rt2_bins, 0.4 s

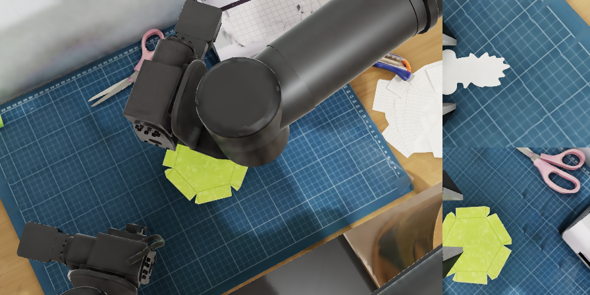R 350 -3 137, 0 0 -100, -75 -66 0, 55. L 245 154 9, 0 0 -100, 73 -68 0, 64. Camera 172 37 836, 19 -11 -98, -51 -86 0

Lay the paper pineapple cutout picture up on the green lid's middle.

0 128 128 128 128 128 128 121 128 128 130 128 128 128 163
